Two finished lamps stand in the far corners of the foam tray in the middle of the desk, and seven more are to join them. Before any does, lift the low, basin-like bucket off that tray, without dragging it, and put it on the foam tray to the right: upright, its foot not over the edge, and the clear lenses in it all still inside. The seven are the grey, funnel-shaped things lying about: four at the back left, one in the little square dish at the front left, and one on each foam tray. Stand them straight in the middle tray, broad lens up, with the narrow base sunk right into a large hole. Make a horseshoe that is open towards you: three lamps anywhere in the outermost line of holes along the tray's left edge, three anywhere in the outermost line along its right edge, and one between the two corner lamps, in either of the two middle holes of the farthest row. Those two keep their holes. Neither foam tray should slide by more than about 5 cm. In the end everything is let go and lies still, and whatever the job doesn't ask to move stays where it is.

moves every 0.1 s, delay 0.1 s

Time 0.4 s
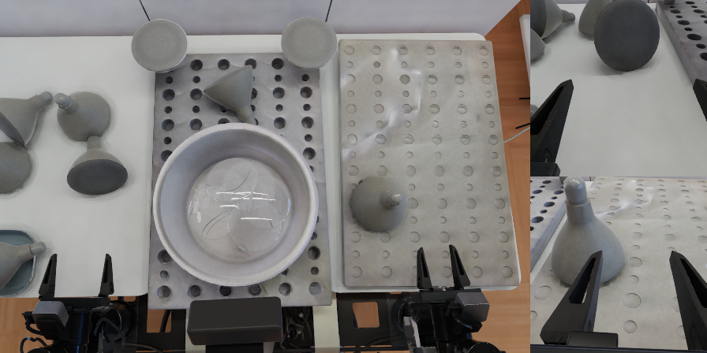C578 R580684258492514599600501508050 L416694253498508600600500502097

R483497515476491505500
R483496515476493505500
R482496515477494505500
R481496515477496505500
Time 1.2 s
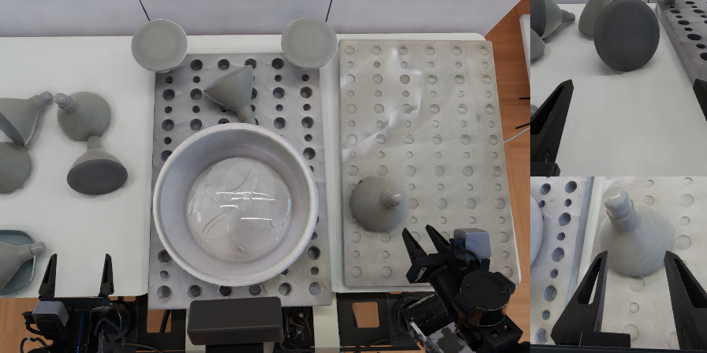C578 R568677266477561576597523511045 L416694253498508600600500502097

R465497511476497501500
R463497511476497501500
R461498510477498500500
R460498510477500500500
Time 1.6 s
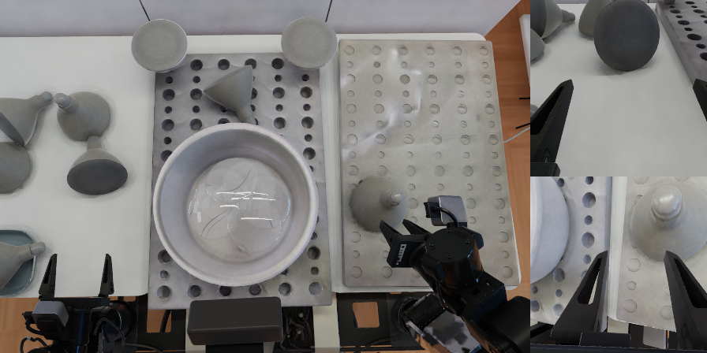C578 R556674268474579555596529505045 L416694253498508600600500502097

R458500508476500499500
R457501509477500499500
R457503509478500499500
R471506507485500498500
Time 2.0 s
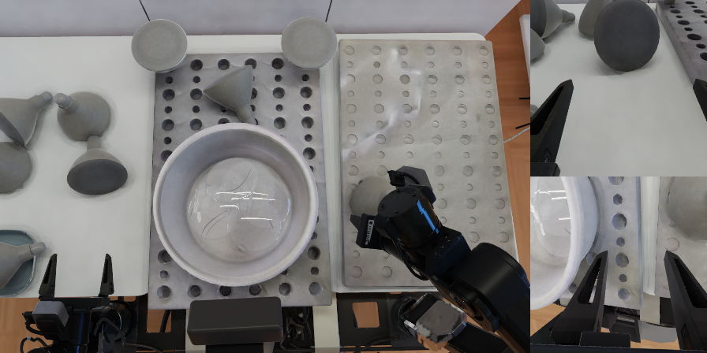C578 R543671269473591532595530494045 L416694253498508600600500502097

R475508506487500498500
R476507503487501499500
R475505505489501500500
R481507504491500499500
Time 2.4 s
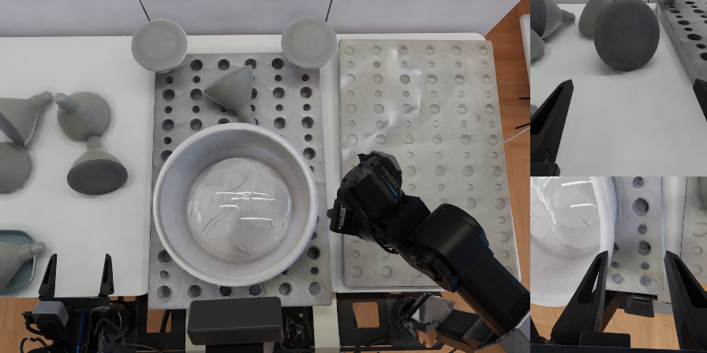C578 R534671271474595518595529488045 L416694253498508600600500502097

R485509503493500499500
R488508502494501500500
R489507501495500500500
R491506500496500500500
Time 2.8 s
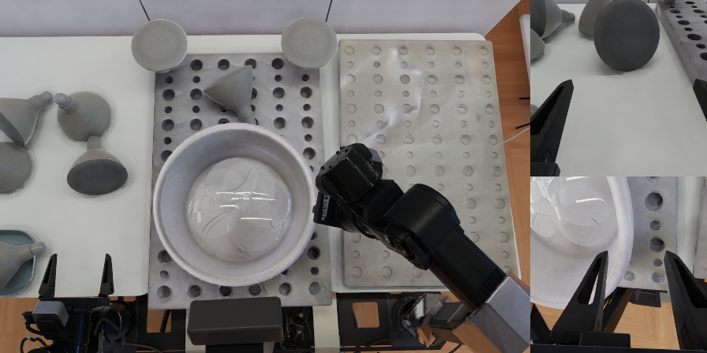C578 R528673272474596511595527485045 L416694253498508600600500502097

R491506500496500500500
R492505500496500500500
R492505500496501500500
R494504500497501500500
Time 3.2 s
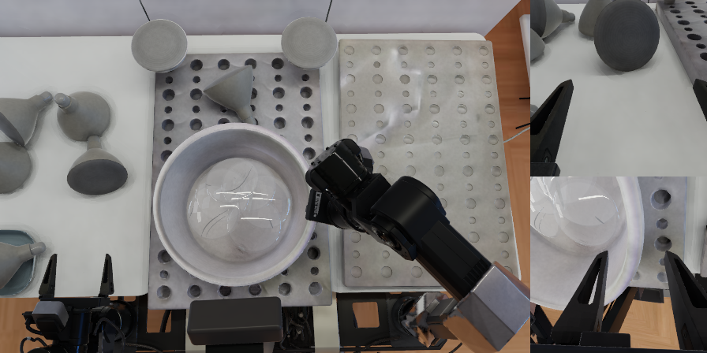C578 R526675272474596507595527484045 L416694253498508600600500502097

R496503499
R498501499
R498500498
R498500498
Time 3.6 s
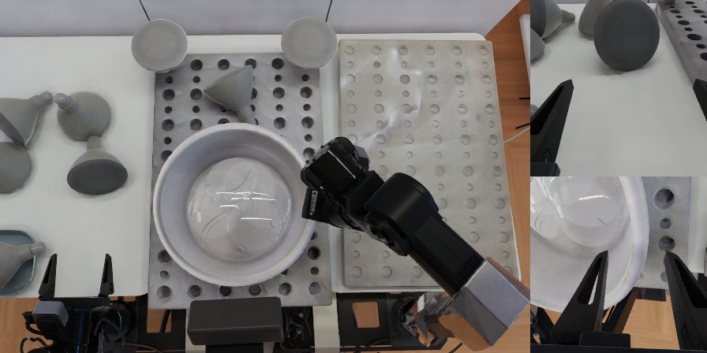C578 R525675272475597506595526483045 L416694253498508600600500502097

R499500498
hold
hold
hold
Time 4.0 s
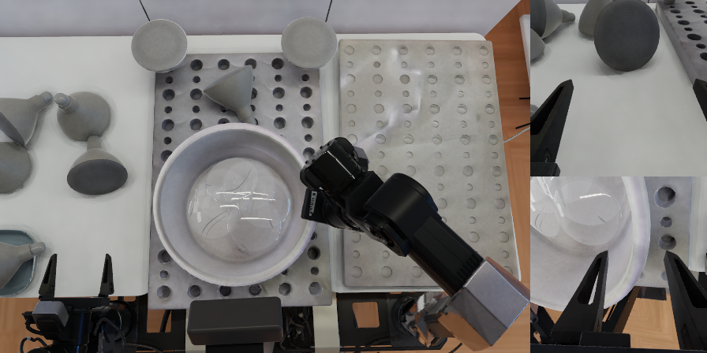C578 R525675272474597506595526483045 L416694253498508600600500502097

R497510500
R495520500
R495525500
R496521499
R497516499
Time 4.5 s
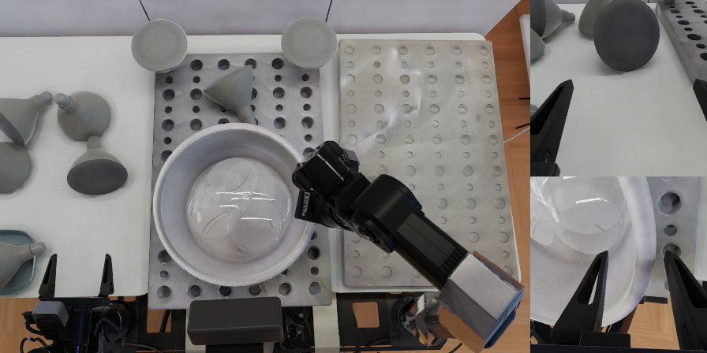C578 R522683272475597505595526482045 L416694253498508600600500502097

R498510499
R499508500
R499507500
R499508500
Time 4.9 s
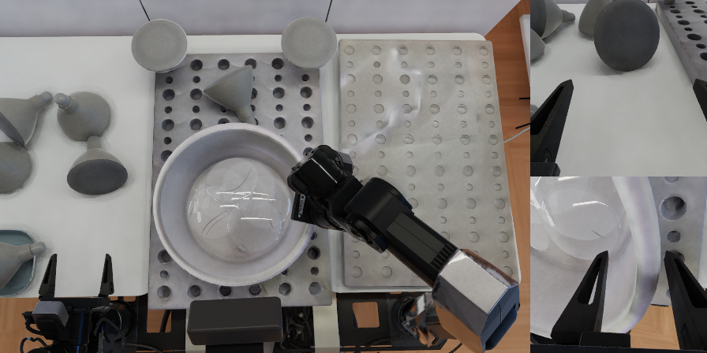C578 R521687272475597504595526482045 L416694253498508600600500502097

R499508500
R499506500
R499506500
R499506501
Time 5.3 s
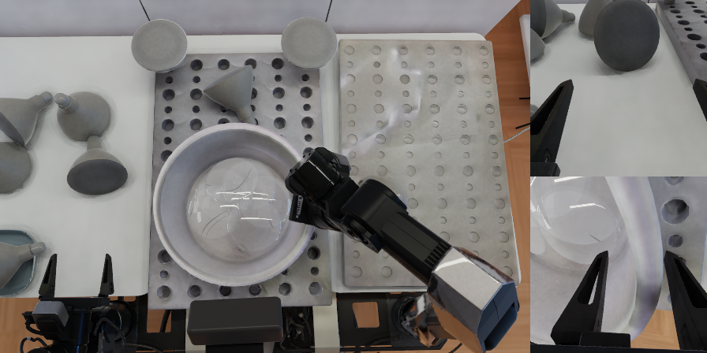C578 R521690272475597504595526482045 L416694253498508600600500502097

R500504501500499500462
R500502500500499500462
R501501501500500500476
R501501501500500500495
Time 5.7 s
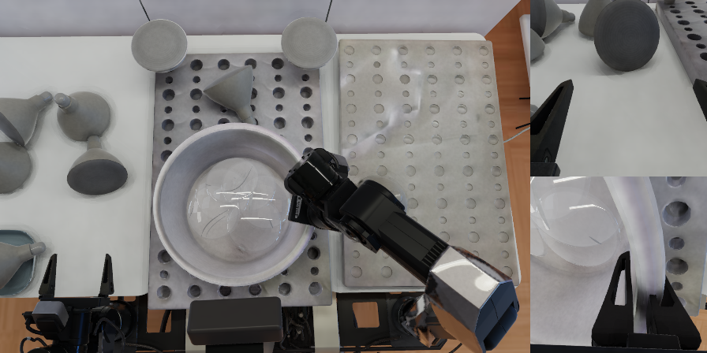C578 R520691272475597504595526483011 L416694253498508600600500502097

hold
hold
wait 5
R500489500500500500490 L495498504496497495460
R500478500500500500490 L491495509493493490460
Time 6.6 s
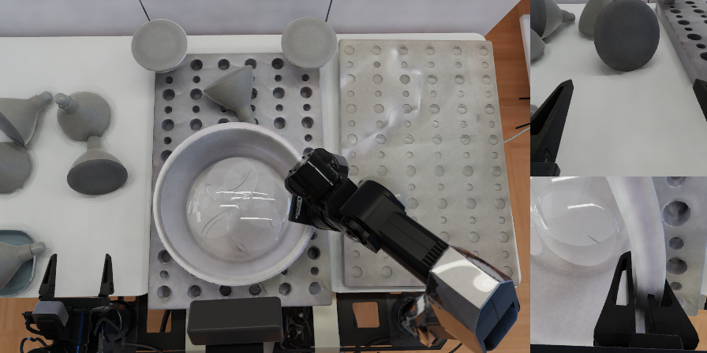C578 R521691272475597504595526484010 L415694253497509600600498504091

R503468503501503500490 L490492512492492489462
R506461507502506502491 L488486513494491489482
R504464509503506503491 L490481511497493492493
R512472512503511503491 L491475515498493491500
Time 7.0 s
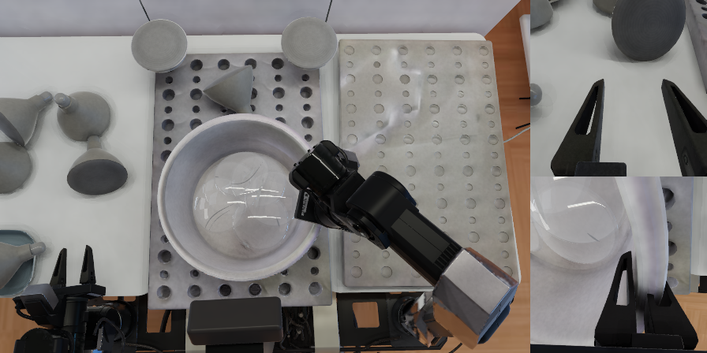C578 R524681272478598503595522479010 L411698257488525596597484516047

R521479514503515502491 L488468520499490488500
R530482516502519502491 L486465525499488487500
R532482516503520502491 L485467527499487487500
R533483516504521503491 L484468530500486487500
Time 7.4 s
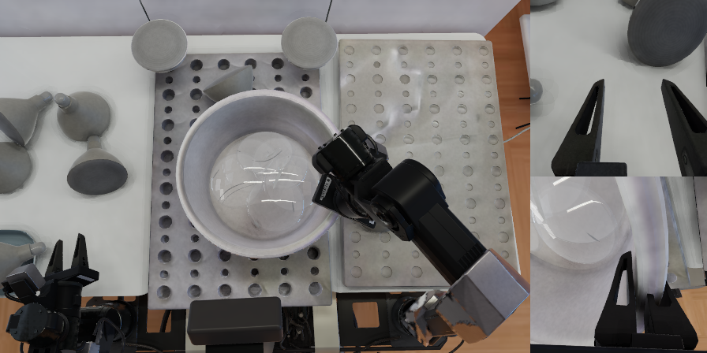C578 R532676276480598506589521460010 L407697262481537591590470531047

R535485516505521502491 L485468532500486487500
R536487515504521502491 L487469534500486488500
R537489514504521502491 L488469536500487488500
R537492514503521501491 L490472537501488488500
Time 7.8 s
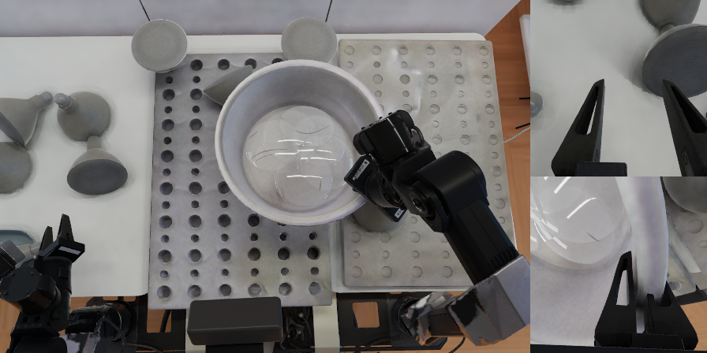C578 R544673282482598512575521438010 L401695270471549582574457551047

R537493514504521501491 L488472539501486488500
R537494515504522501491 L488474539501486488500
R537495515504522501491 L488474541501486488500
R537498516504521500491 L487475541502485488500
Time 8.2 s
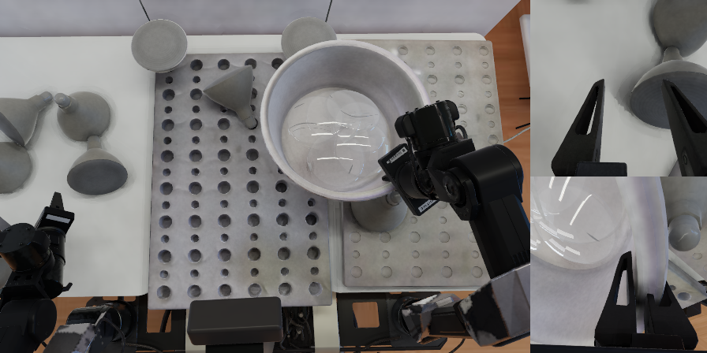C578 R557673287486598516556521420010 L398695280467560573555449567047

R537500516504521500491 L487475543502485488500
R537502515504522500491 L488476543502485489500
R537503515504521499491 L487476544502484489500
R536506515504521499491 L487477545502484489500
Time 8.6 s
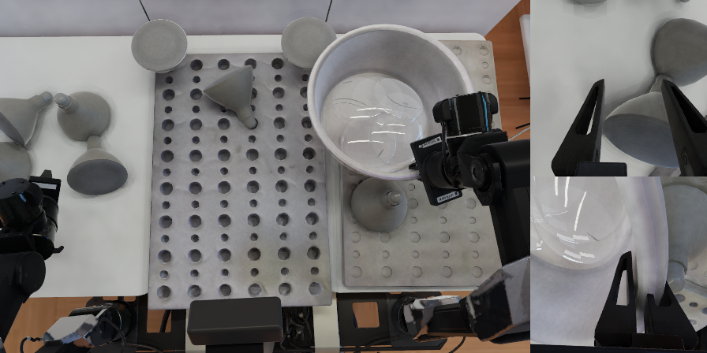C578 R570676292491598519532521408010 L394695290465571561529447579047

R535508515504520499491 L487478545503485489500
R534511514504519499491 L487479545503485489500
R533513513503519499491 L487480545503484489500
R528516511503516499491 L487480546504484489500
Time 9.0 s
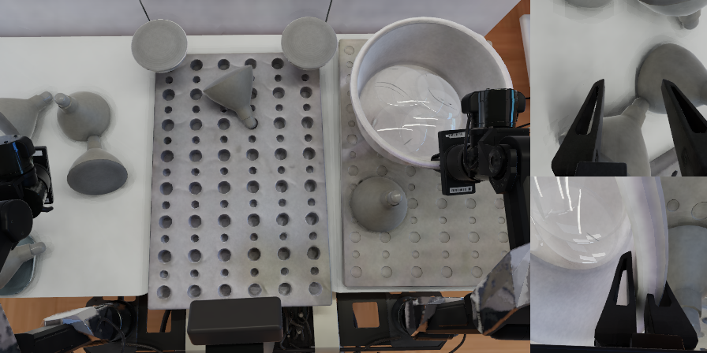C578 R581681297497597522507522403010 L390695300465580549502449586047

R524518510503513499491 L487481547504484489500
R514510506503507499491 L487483547504484489500
R507501504503503499491 L487484547504483488500
R502494504504501499491 L486486549504482488500
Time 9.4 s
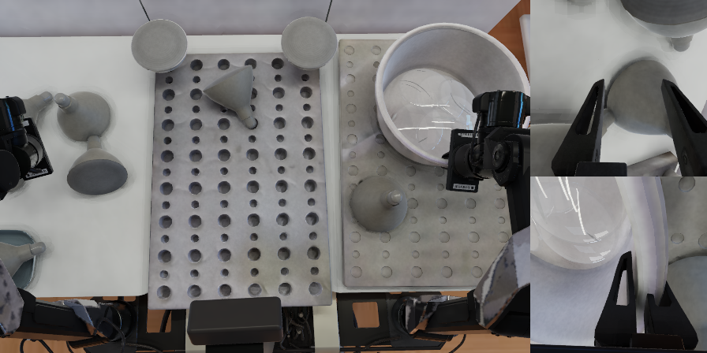C578 R588688299501598522493522403010 L387696310469587539477453585047

R501493505504500498491 L485488550504481487500
R501493505504500498491 L484491550505481488500
R501493505504500499491 L484493548505482488500
R500493504503500499491 L485494544505484490500
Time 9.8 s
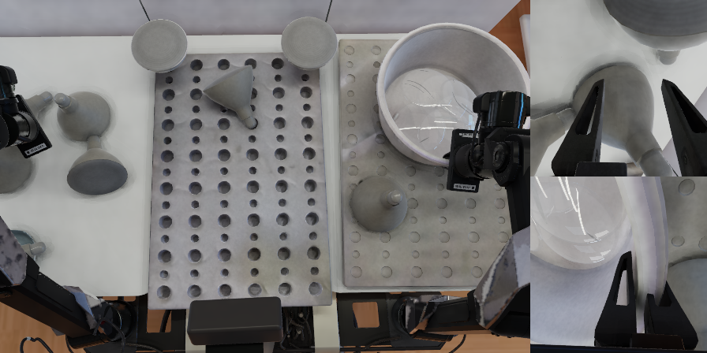C578 R589688299502597522493523403010 L384698320475591532457460581047

R500495502 L487493537506487492500
R500497501 L489493532507490495500
L490492527507494497500
L492490521507496499500
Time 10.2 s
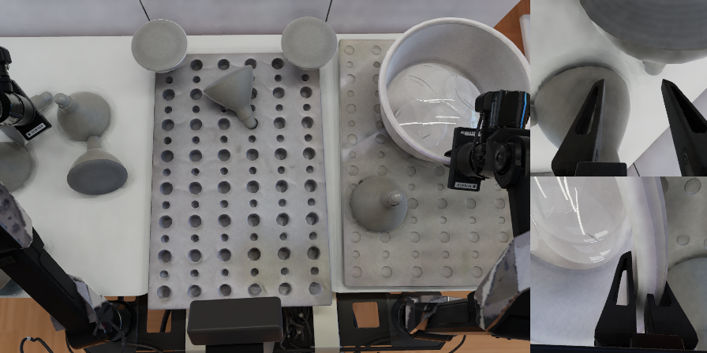C578 R589687300502597525493525403010 L381701327480594528443466574047

L492487519507497500500
L493487518507497500500
L493487519508497500500
L493489517507497500500
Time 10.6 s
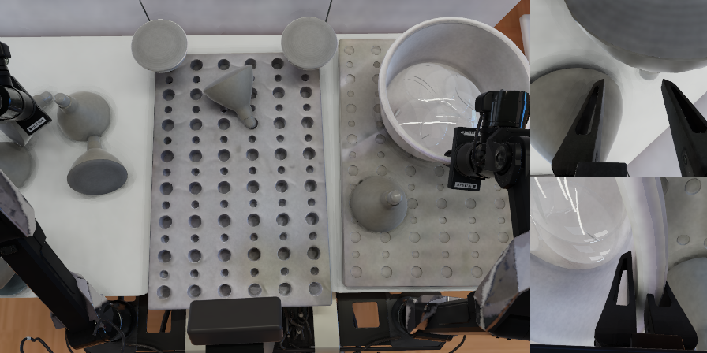C578 R589687300502597525493525403010 L380704330481594527439467572047

L494487516507498500500
L495484514508499501500
L495482513508499502500
L495482512507499502500
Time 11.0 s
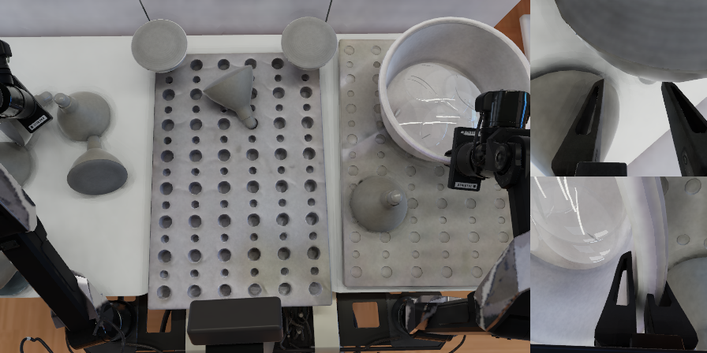C578 R589687300502597525493525403010 L380705331482595526438468571047

L495482512507499501500
L495481513508499501500
L496486509506499501500
L498491506504500501500
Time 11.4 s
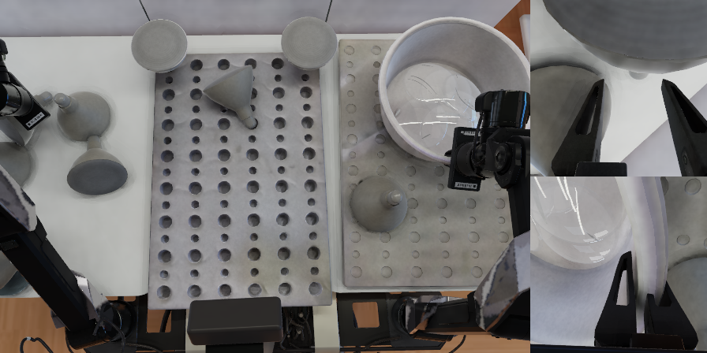C578 R589687300502597525493525403010 L379703332481594530437465570047

L499495503
L499497502
L500498501
hold
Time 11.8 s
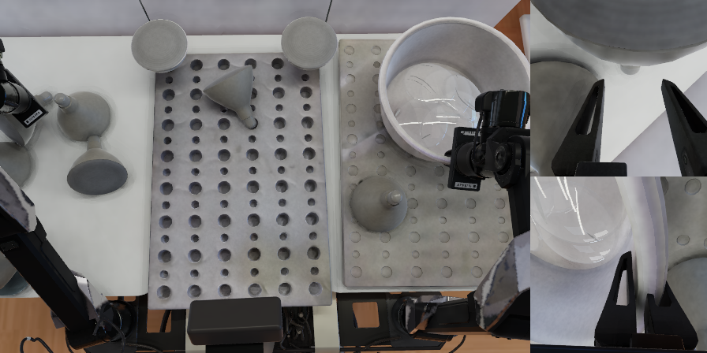C578 R589687300502597525493525403010 L379701333480593532437463569047

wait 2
R499502500 L497510503
R498504500 L494519505
R498505500 L494523504
R498504500 L496520502
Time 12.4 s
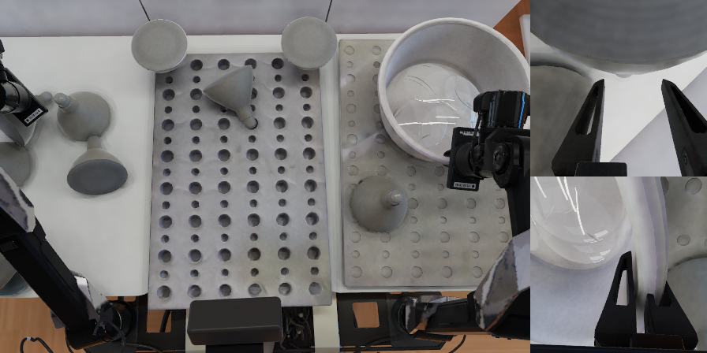C578 R589687300502597524492525403010 L377704335480592534438461568047

R499504500 L497516502
R498504500 L498513503
R498504499 L498511503
R499502499 L499509501
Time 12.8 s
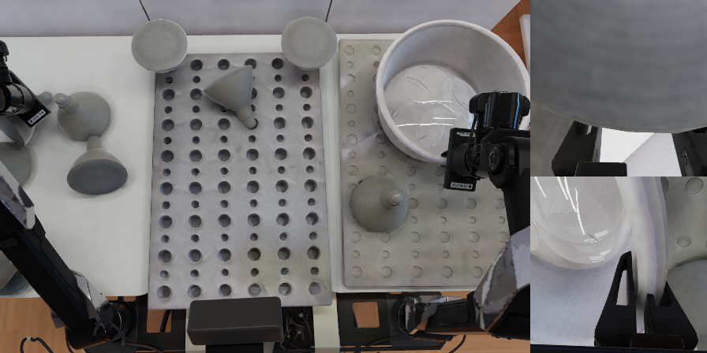C578 R588689300502597524492524403010 L376709337480592534437461568047

R499502499 L499509501
R498503500 L499509501
R498503500 L499508501
R497503499 L499507500
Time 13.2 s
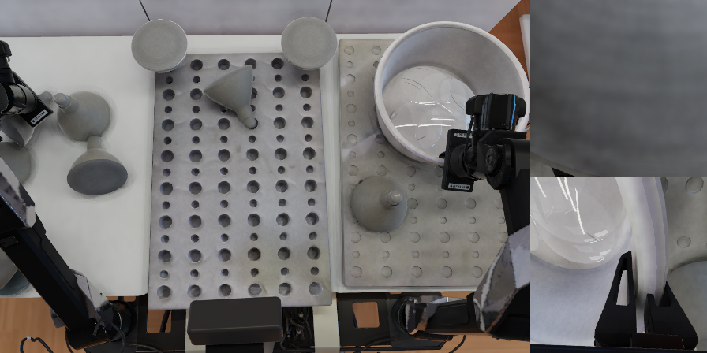C578 R588690300502597524492524403010 L375711337480592534437462568047

R497503499 L499506501
R498503499 L500504500
R499503499 L500504499
R499503499 L500502499499500500460
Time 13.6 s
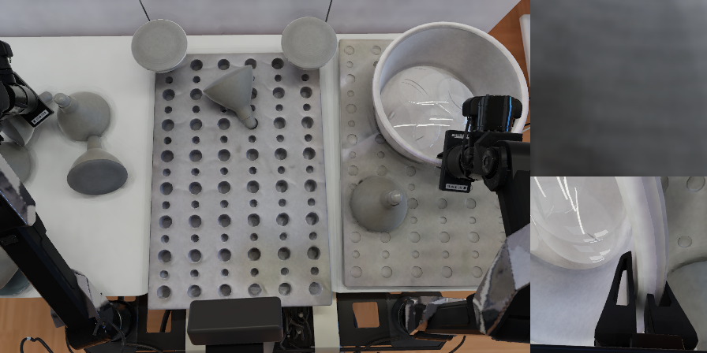C578 R587691300503597525492525404010 L375713338480592533437462568047

R499503499 L500502499499500500460
R499503499 L500502500499500500467
R499502499 L500502500499500500469
R499503499 L500502500499500500469
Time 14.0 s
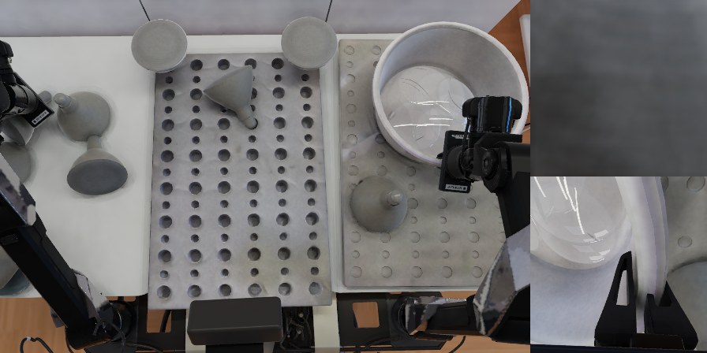C578 R587691300503597525492526404010 L375713338480592533437462568031

R499502500 L500502500499500500469
R500502500
R500502500
R500502500
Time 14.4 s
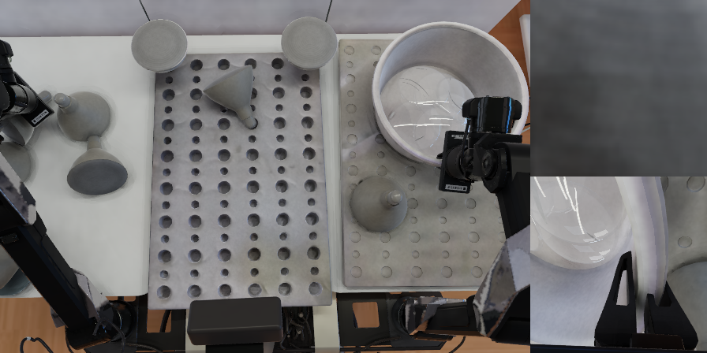C578 R587691300503597526493526404010 L375713338480592533437462568031

hold
hold
hold
hold
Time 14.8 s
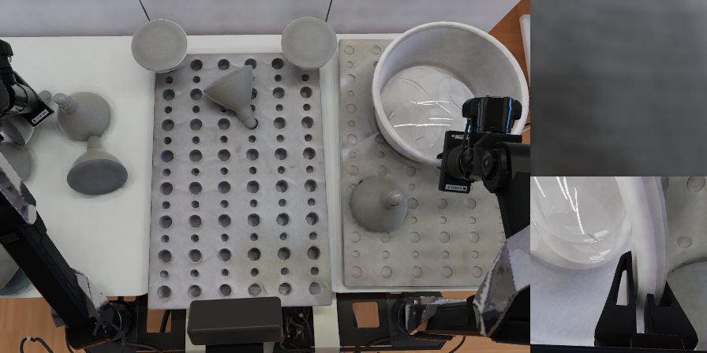C578 R587691300503597526493526404010 L375713338480592533437462568031

hold
R500500500500500500540 L501485500500501501490
R500500500500500500540 L502470500
R500501497498500501539 L501470502
R499483492498500501519 L509455508507505508490
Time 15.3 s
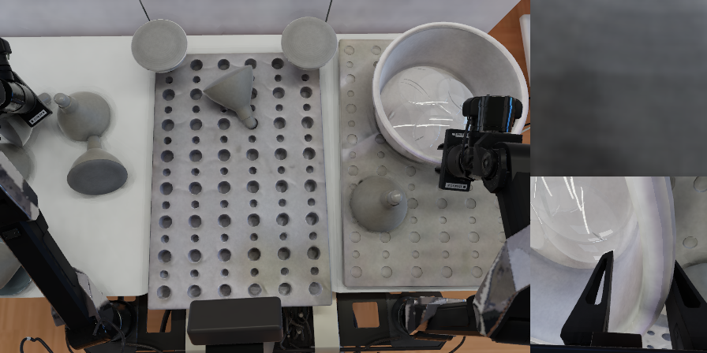C578 R587691301503596527493527404044 L375710336481594528437466570031

R499465488499500500506 L519445509508510513490
R494454492504497500500 L531440510508513515490
R490452494508494500500 L534441511510513516490
R485465499511490500500 L535455508508512515490
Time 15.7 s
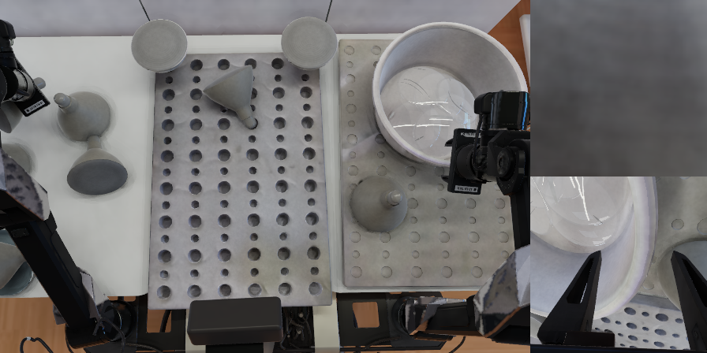C578 R586679298502596527495527404056 L381694339469588536453453575031

R481476503513487499500 L536464504505511514490
R484487502509491499500 L525475503504507509490
R483490501509490500500 L527481501503507508490
R480491504511487500500 L530483499501507512490
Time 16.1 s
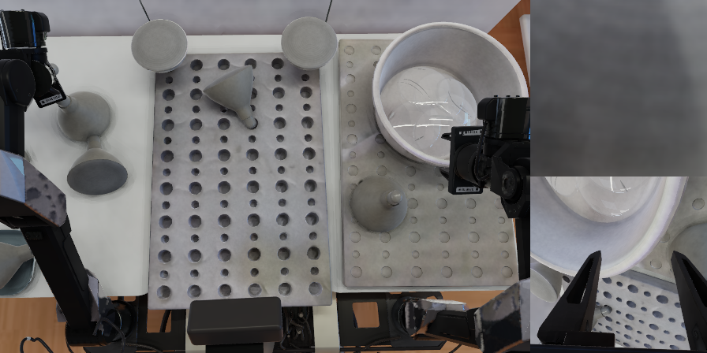C578 R580671299498592540507540408056 L393684341459581543472444578031

R477490505514486500500 L540485495500508513490
R475490504514486499500 L544490495499509512490
R475490503514485499500 L541496491498508512490
R474490504514485500500 L539499489498508513490
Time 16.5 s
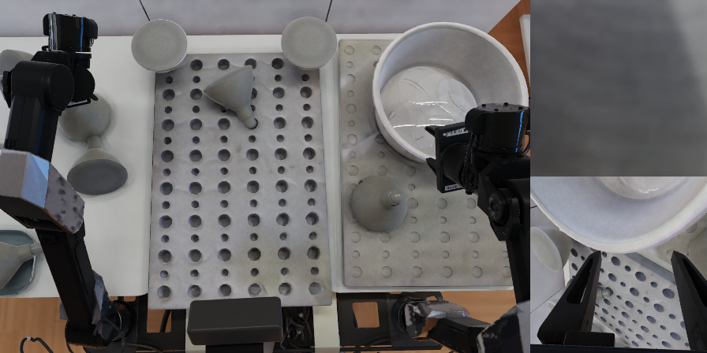C578 R572669302490584554523555419056 L405682340449574544489444582031

R475491504514485500500 L538502487497508512490
R475492504514485499500 L538503486498507512490
R476493504514486499500 L536505486498507512490
R475494504513486500500 L536508485498507511490
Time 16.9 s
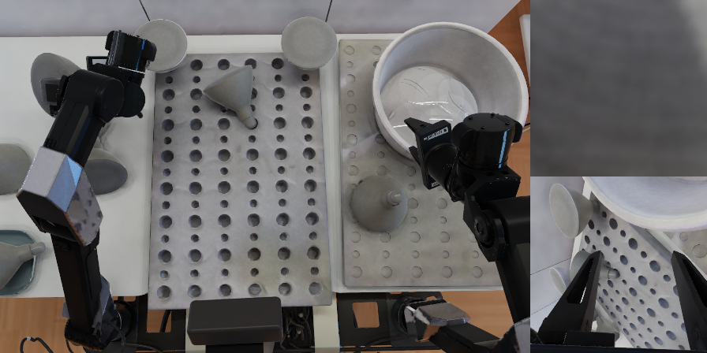C578 R563666305478572566537568437056 L419684336440567544507449586031

R475494503513485500500 L534510485498507511490
R475494504513485499500 L534511485498508511490
R476495504513486499500 L533513484498508511490
R476496504513487500500 L532513484499508511490
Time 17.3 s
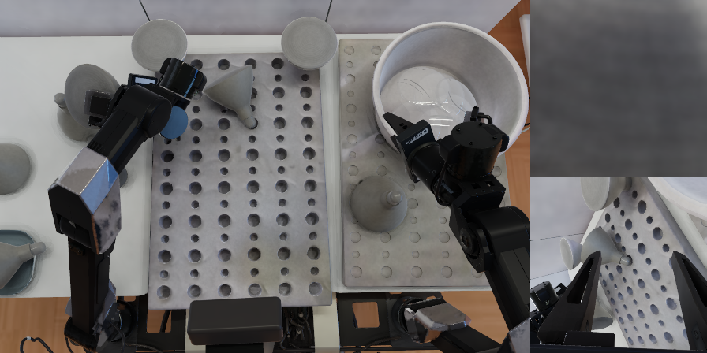C578 R554663308465559573548578460056 L432690331434559547522456587031

R485499501508492500500 L520507490500505507490
R488500500506493499500 L517507492500504505490
R488498501506493499500 L514506492501504505490
R488498502506493500500 L516508491500505505490
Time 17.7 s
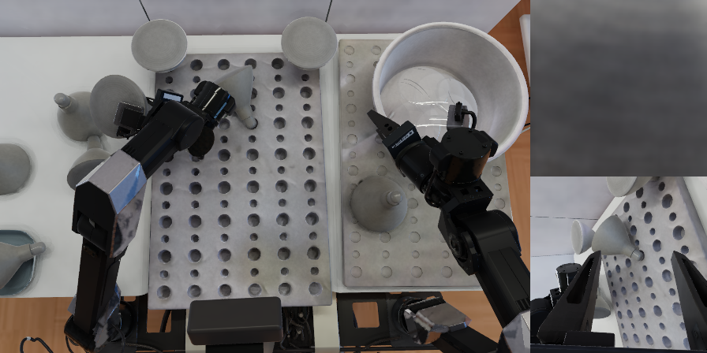C578 R547662309456550575552582476056 L440695328431553550533461586031

R492500501504495500500 L513505493500504504490
R497502500 L509504496501502503490
R499502499 L507503497
L507503496501502501490
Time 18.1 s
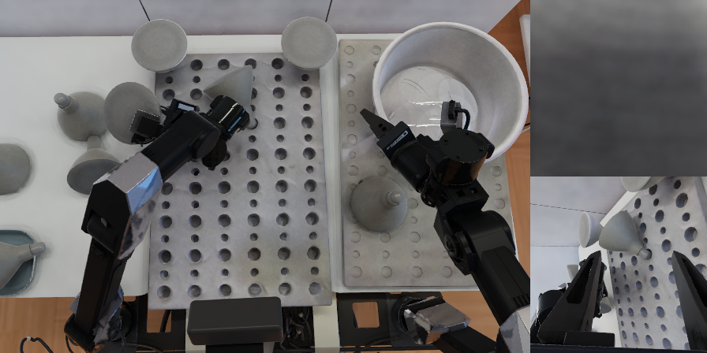C578 R545661310452545575552584483056 L444699326431550552538464585031

L506502496
L505501497501502501490
L505500498
L505501498502502501490
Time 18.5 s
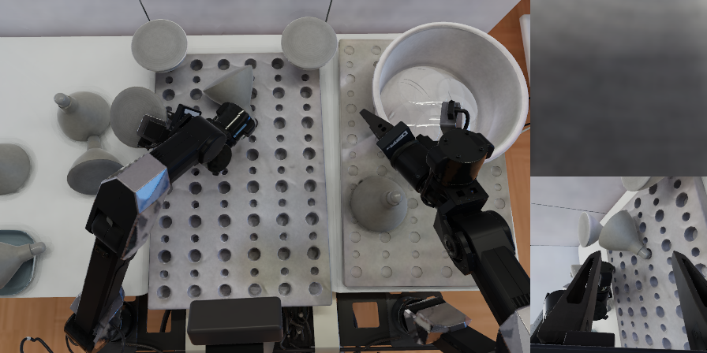C578 R545661310452545575552584483056 L446702324431549553540466585031

L504500498
L502497498
L501494500
L501493500
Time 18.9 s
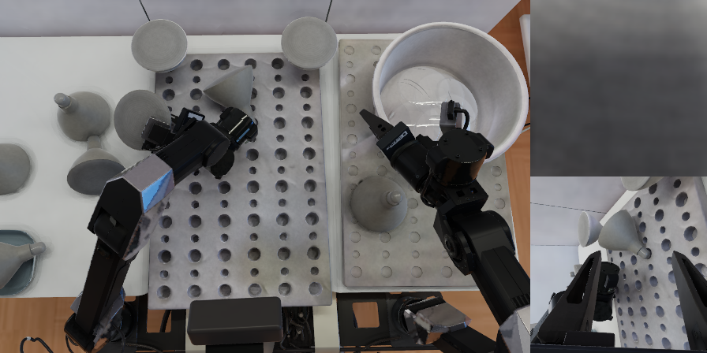C578 R545661310452546575552583483056 L447704324431548554542467584031

L501493500
L501493500
L501495500
L501497500
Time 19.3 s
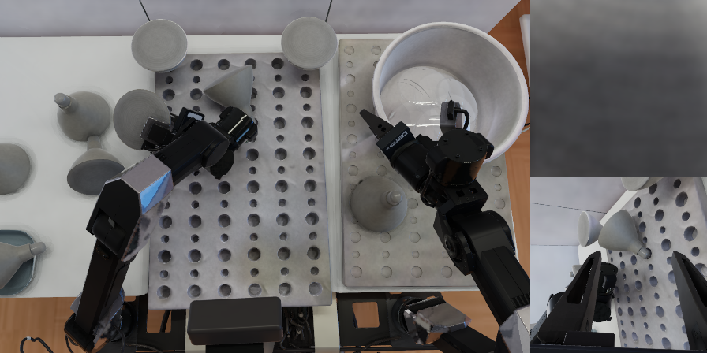C578 R545661310452546575552583483056 L447702324431547554542465584031

hold
hold
L502500498499500502490
L504499496498501503490
L504504497498502502490
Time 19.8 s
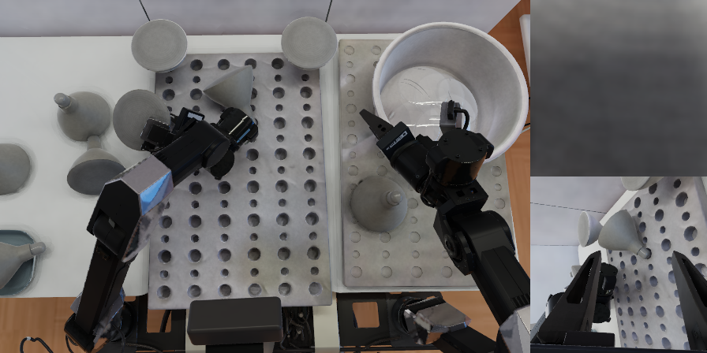C578 R545661310452546575552583483056 L447702323430547554543466584031

L502509499
L499509498
L498506498
L497503497
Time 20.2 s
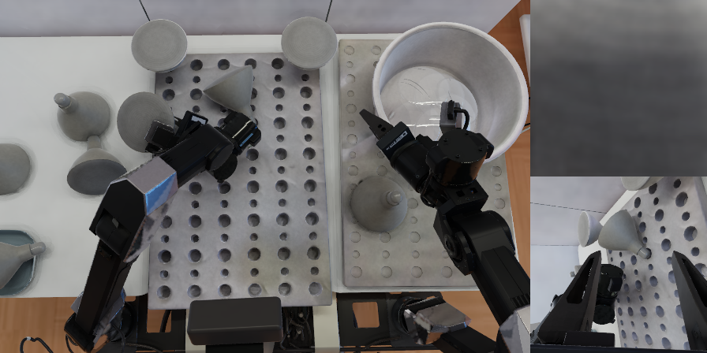C578 R545661310452546575552583483056 L448704322431547555544467584031

L496502497
L495502496
L496502496
L497503498497501502490
